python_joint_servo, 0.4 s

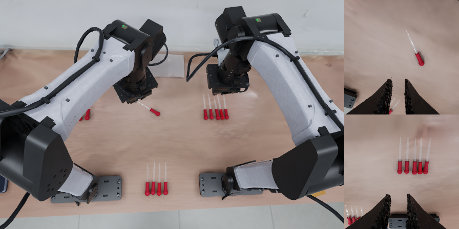R joints 12 88 79 -81 0 11, 255 -163 163, -1 0 -100, 1 -100 0, 22. L joints -31 94 79 -75 0 -59, 247 71 133, -2 1 -100, 46 -89 -1, 18. Camera -5 29 717, 32 -9 -94, -4 -100 9
right.servo_j([0.214, 1.541, 1.379, -1.413, 0.002, 0.198])
right.gripper.move(0.022)
left.servo_j([-0.547, 1.648, 1.371, -1.307, 0.006, -1.034])
left.gripper.move(0.018)

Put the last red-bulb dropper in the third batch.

right.gripper.move(0.023)
left.servo_j([-0.629, 1.712, 1.417, -1.268, 0.006, -1.287])
